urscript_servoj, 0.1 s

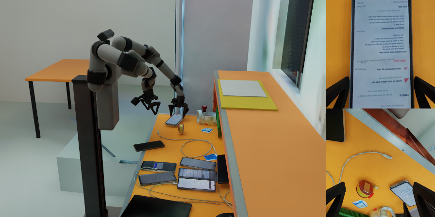R joints -83 41 -92 -130 -51 -33 -56, 238 12 166, 15 10 -98, -58 81 0, 88. L joints -61 52 -92 -60 19 -34 -53, 371 285 30, -16 -46 -87, -96 28 2, 82. Camera 482 -1755 828, -9 93 -34, 100 10 0
servoj([-1.4446, 0.7241, -1.6131, -2.2755, -0.8904, -0.5816, -0.9730]) # right
rq_move(5) # right
servoj([-1.0690, 0.9092, -1.6069, -1.0445, 0.3329, -0.5963, -0.9311]) # left
rq_move(21) # left

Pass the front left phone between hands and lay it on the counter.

rq_move(1) # right
servoj([-1.0659, 0.9048, -1.5996, -1.0428, 0.3381, -0.6099, -0.9332]) # left
rq_move(138) # left
